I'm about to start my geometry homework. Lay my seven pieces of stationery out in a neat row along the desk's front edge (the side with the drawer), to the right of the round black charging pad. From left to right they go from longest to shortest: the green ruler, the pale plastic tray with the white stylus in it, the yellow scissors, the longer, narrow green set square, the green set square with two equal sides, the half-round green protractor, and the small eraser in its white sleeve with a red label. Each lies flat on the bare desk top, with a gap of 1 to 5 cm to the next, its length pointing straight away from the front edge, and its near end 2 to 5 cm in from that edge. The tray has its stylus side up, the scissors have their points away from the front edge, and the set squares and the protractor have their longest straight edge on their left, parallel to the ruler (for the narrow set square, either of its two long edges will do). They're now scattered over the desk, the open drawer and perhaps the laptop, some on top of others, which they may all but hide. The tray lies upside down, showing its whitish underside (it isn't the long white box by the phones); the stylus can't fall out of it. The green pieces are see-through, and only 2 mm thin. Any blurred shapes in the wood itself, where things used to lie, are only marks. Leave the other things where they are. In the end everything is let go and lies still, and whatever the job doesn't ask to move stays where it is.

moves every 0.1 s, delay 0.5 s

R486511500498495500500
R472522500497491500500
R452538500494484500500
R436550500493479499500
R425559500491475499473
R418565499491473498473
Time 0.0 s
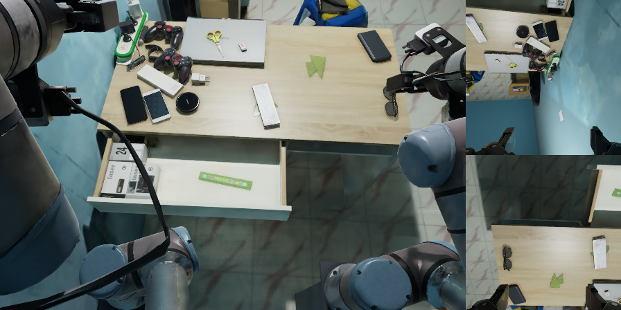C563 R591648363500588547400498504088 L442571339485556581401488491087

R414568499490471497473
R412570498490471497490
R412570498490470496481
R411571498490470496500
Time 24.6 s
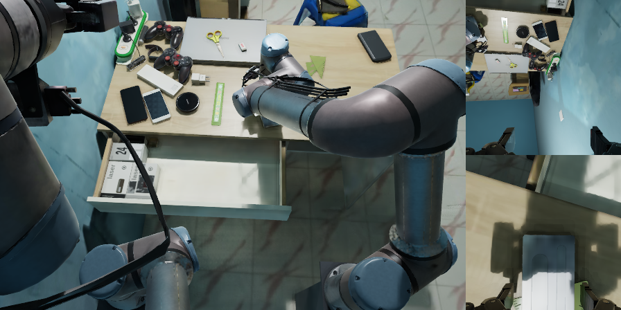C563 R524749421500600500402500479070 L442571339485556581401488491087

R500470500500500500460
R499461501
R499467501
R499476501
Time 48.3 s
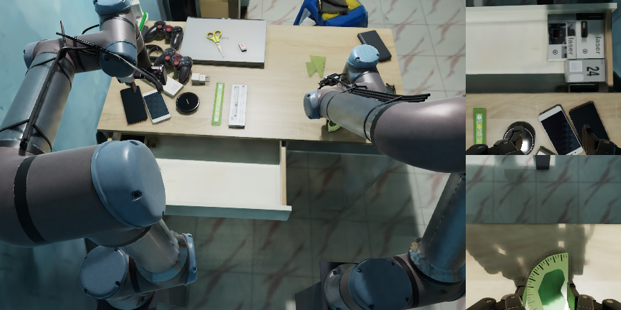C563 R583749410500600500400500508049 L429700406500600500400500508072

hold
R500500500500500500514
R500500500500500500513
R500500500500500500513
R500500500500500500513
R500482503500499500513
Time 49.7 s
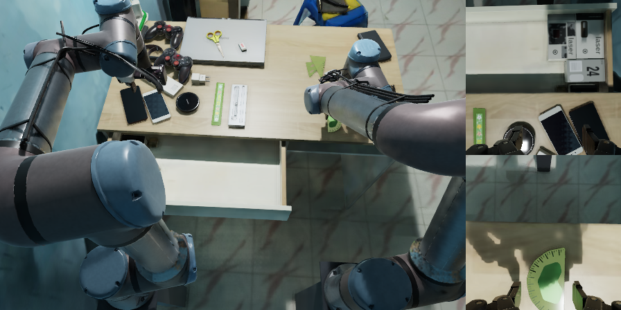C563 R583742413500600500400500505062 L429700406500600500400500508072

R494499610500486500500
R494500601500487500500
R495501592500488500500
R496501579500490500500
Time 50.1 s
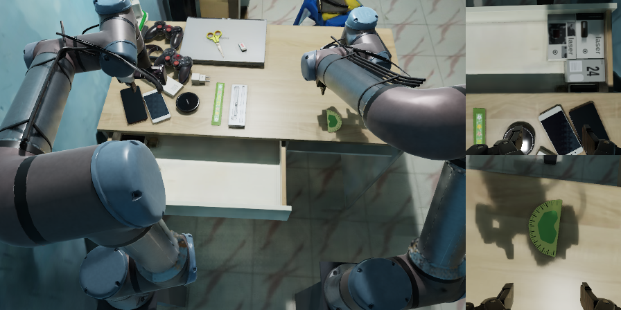C563 R581735437500600500400500494078 L429700406500600500400500508072

R497501568500491500500
R498501554500493500500
R499500543500495500500
R499500528500496500500
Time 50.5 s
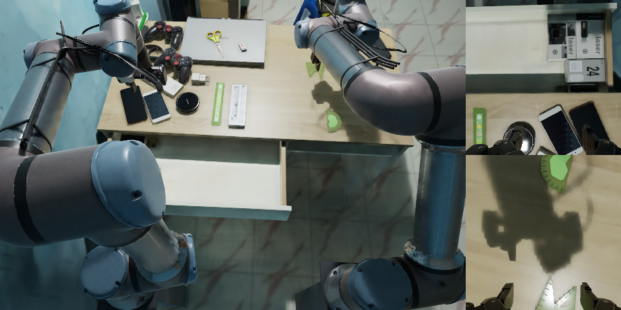C563 R580735460500600500401500484078 L429700406500600500400500508072

R500500517
R500500509
R501500505
R501500502
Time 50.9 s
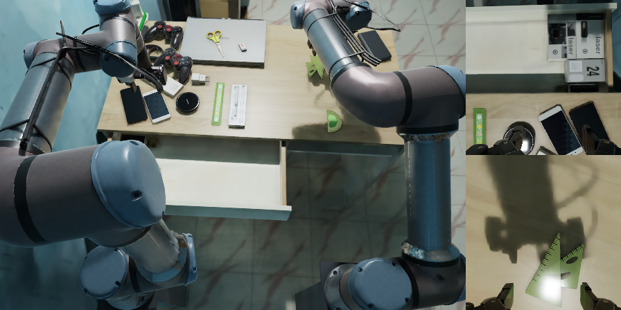C563 R578735479500600500403500476078 L429700406500600500400500508072

hold
hold
hold
hold
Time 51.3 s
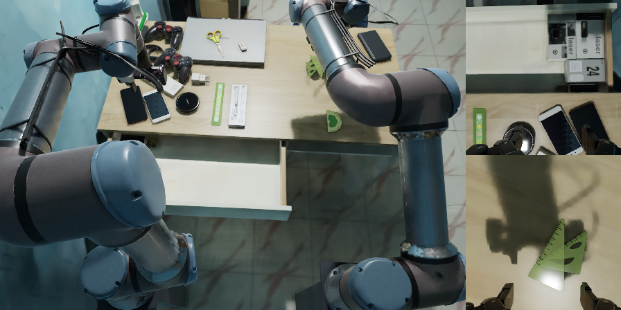C563 R578735483500600500403500474078 L429700406500600500400500508072

R499515498
R499529497
R498538497500500501500
R498544497
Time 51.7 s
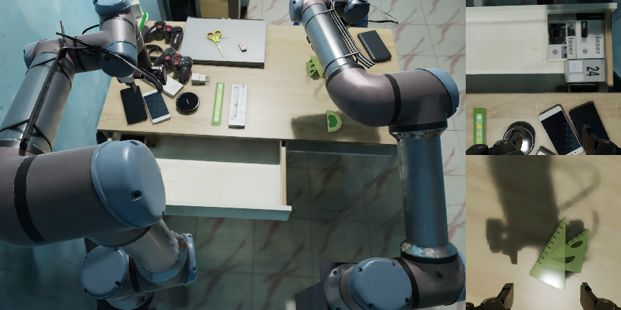C563 R579735483500600500404500474078 L429700406500600500400500508072

R498541498
R499535499
R499527499
R500520499
R499513500
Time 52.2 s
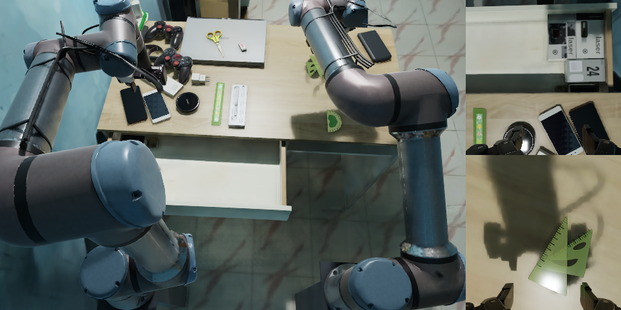C563 R578742483500600500404500474078 L429700406500600500400500508072

R499509500
R499506500
R499505500
R499504500
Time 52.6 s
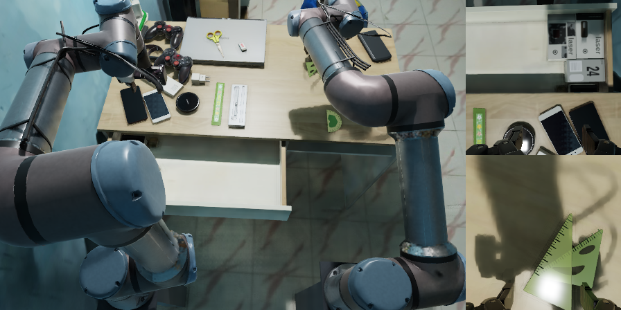C563 R578749482499600500404499474078 L429700406500600500400500508072

R499503500
R499503499
R500502499
R500502499
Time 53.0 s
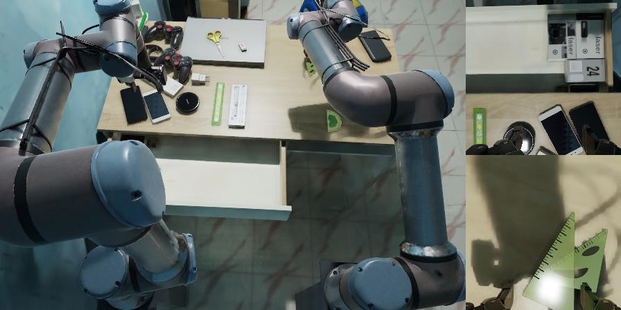C563 R578751482499600500404499474078 L429700406500600500400500508072

R500502499
R500502499
hold
R499500499
R499497499
R499496499
R499496499
R499496499
R499496500
R499496500
R499496501
R499496501
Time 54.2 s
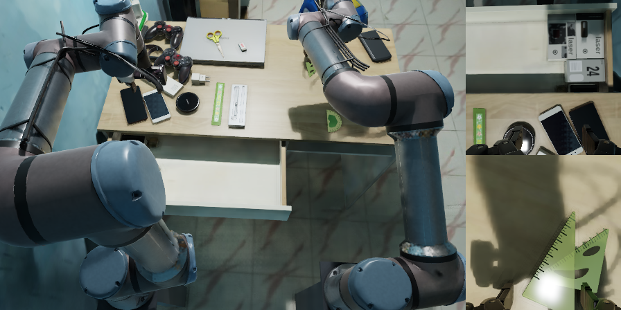C563 R578752482499600500404499474078 L429700406500600500400500508072

R499497501
R499497501
hold
hold
hold
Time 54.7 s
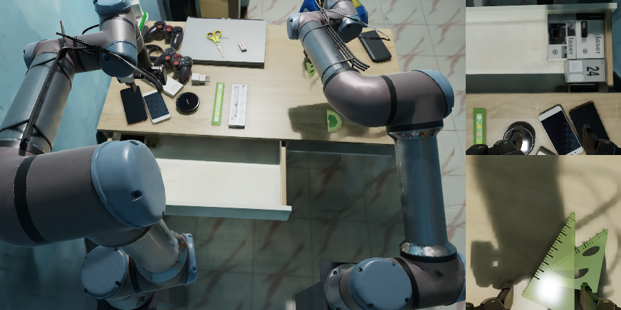C563 R578752482499600499404499474078 L429700406500600500400500508072

hold
R501501500500500500492
R501501500500500500492
R501501500500500500486
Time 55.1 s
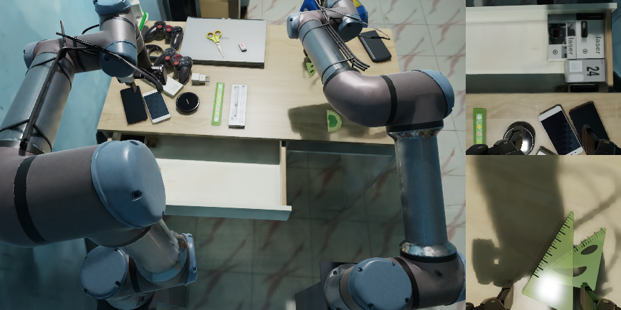C563 R578751482499600500404499474078 L429700406500600500400500508072

R501501500500500500486
R500501500500500500485
R500501500500500500490
R500501499500500500486
R500501499500500500489
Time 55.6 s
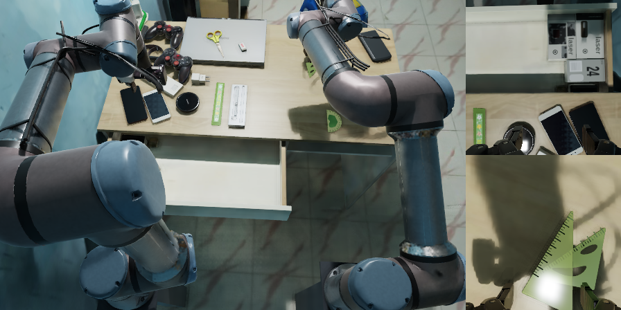C563 R578751482499600500404499474076 L429700406500600500400500508072

R501501499499500500483
R501501499499500500486
R501492499499500500460
R501483500500500500460
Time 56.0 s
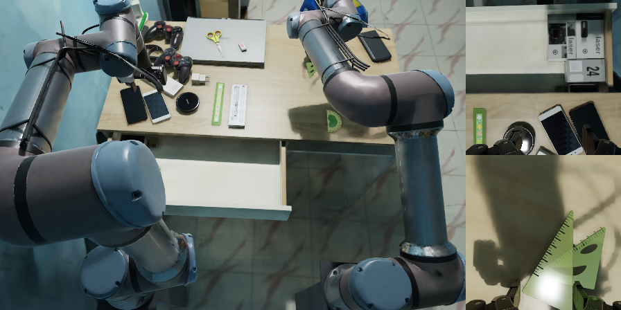C563 R578750483499600500404499474062 L429700406500600500400500508072

R500473500500500500460
R500464500
R499467501
R499476500
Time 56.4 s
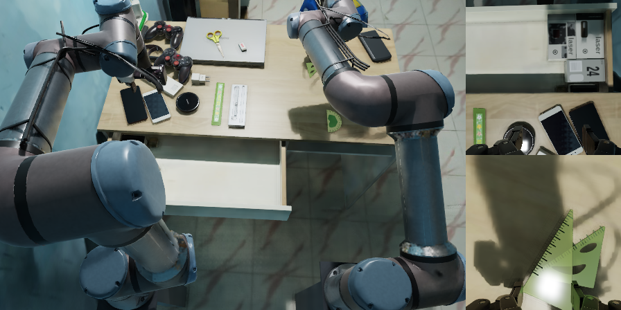C563 R578750482499600500404499474057 L429700406500600500400500508072

R499485500
R499491500
R499495501
R499496501
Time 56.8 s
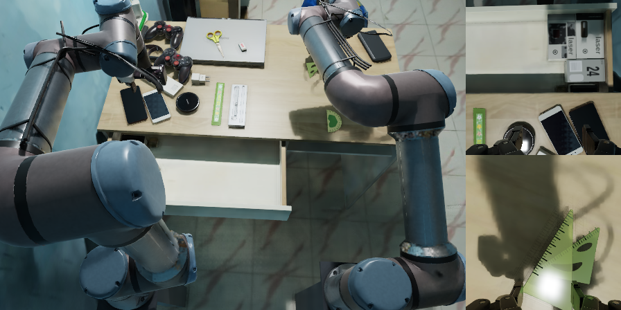C563 R578744482499600499404499474057 L429700406500600500400500508072

R500497501
hold
hold
hold
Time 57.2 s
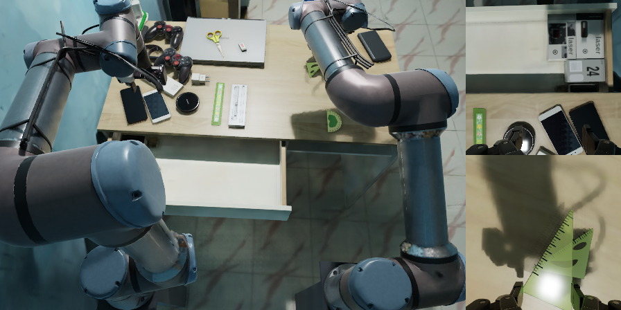C563 R578741482499600499404499474057 L429700406500600500400500508072

hold
hold
R494491490500503500490
R488480480500505500490
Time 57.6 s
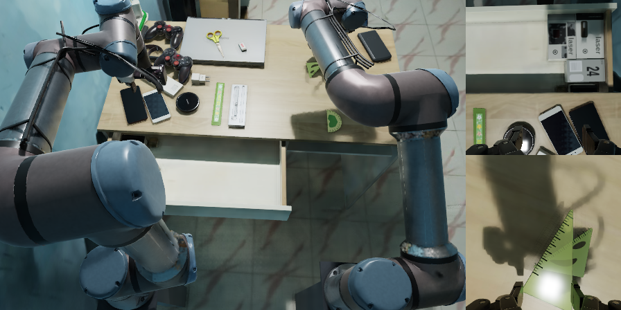C563 R578741482499600500404499474057 L429700406500600500400500508072

R475480458500508500490
R464482439500511500490
R454489423500513500490
R449494412500514500490
R446498406500514499490
R444500403500514499490
R446502404500514499490
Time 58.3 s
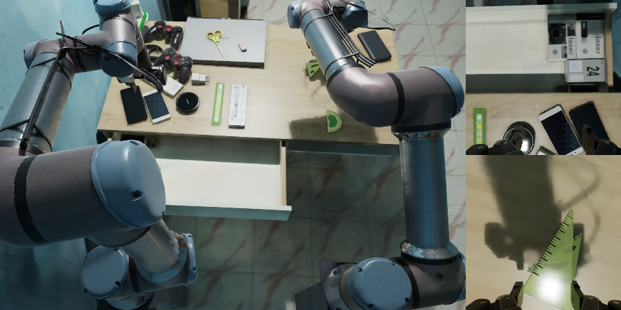C563 R574736476499600500402499478057 L429700406500600500400500508072

R447503406500514499490
R453513416500513500490
R459522426500512500490
R470533444500510500490
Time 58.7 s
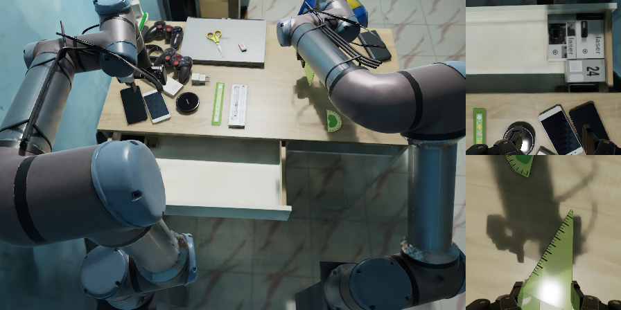C563 R563735459499600500401499488057 L429700406500600500400500508072

R478540460500508500490
R487539475500505500490
R492536485500503500490
R496530492
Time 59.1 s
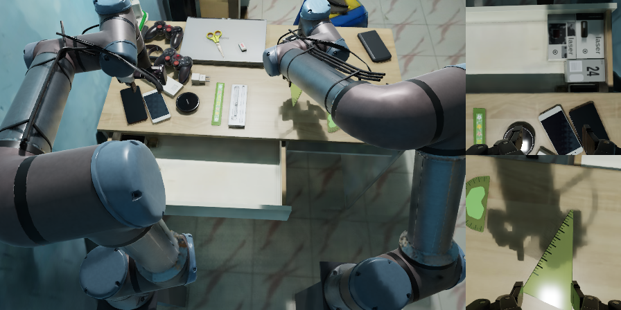C563 R549736434500600500400500501057 L429700406500600500400500508072

R499524495
R500517497
R500511498
R500507498
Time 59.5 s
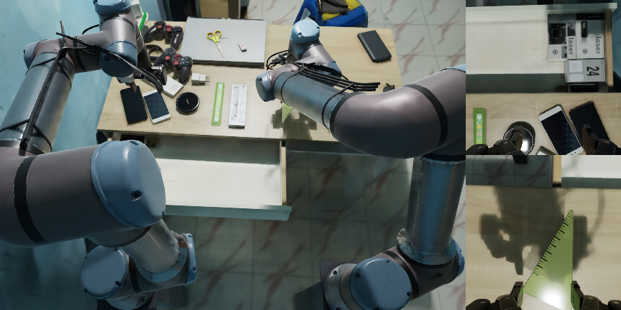C563 R543744426500600501400500507057 L429700406500600500400500508072

R500505499
R500504499
R501504499
R501503499
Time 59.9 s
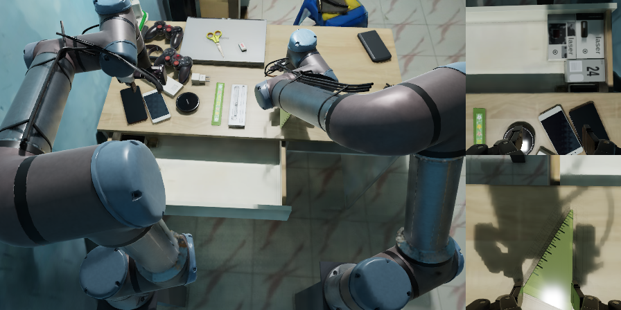C563 R543749425500600501400500508057 L429700406500600500400500508072

R501502499
hold
hold
hold
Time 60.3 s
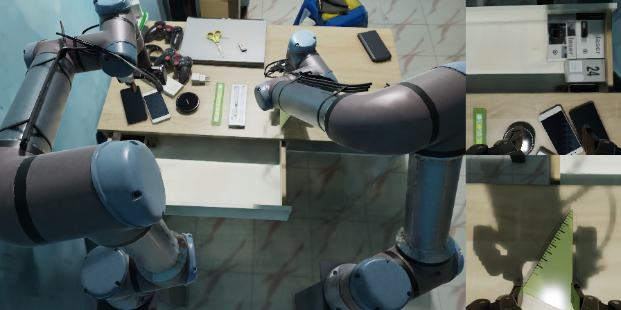C563 R543749425500600501400500508057 L429700406500600500400500508072

hold
hold
R500500500500500500514
R500500500500500500513
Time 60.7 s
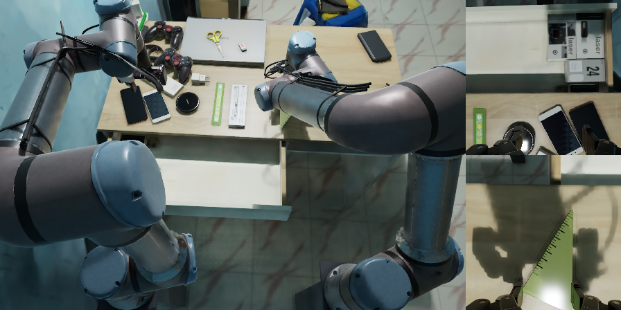C563 R543750424500600500400500508057 L429700406500600500400500508072

R500500500500500500513
R500500500500500500513
R501482502500502500513
R502465504500505500500
R513453524500513500505
R523446545500520500505
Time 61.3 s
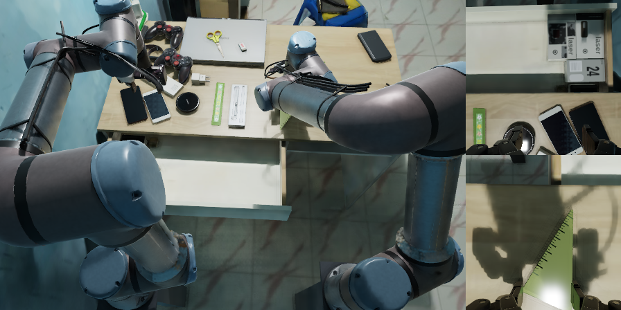C563 R543750424500600500400500508057 L429700406500600500400500508072

R535457566500526500505
R544470581500530500505
R548485587500531500500
R550493589500531500500
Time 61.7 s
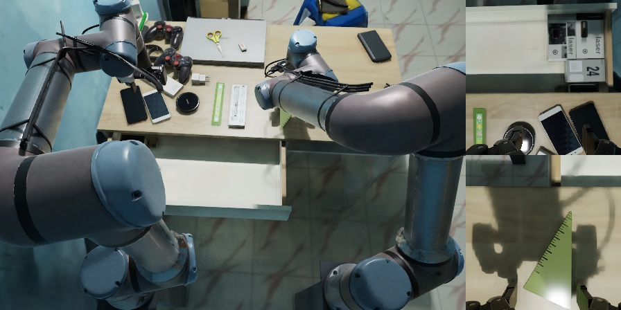C563 R544746425500600500401500510070 L429700406500600500400500508072

R547497583500529500500
R544499576500527500500
R538500565500523500500
R533501557500520500500
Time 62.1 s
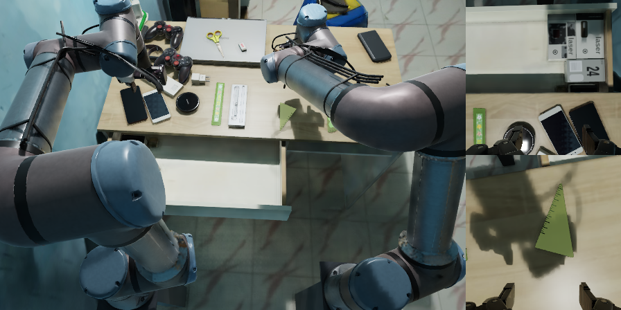C563 R552736441500600500405500532075 L429700406500600500400500508072

R526501545500516500500
R520501536500513500500
R513501524500509500500
R508501515500505500500
